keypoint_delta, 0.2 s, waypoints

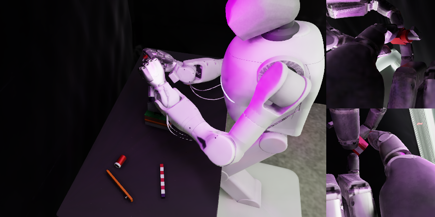R -69 652 954, -64 -56 -52, 74 -30 -60, 28, tips -49 -75 200, -46 -110 199, -28 -77 98, -6 -78 91, 12 -85 82. L -74 654 943, -42 5 91, -49 -85 -18, 12, tips -43 87 192, -43 107 193, -26 79 99, -6 81 93, 13 87 83. Camera 994, 0 72 69, 100 0 0

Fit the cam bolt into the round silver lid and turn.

R496497496510497493491505509t503494498i502505498 L500500500506511502494490498
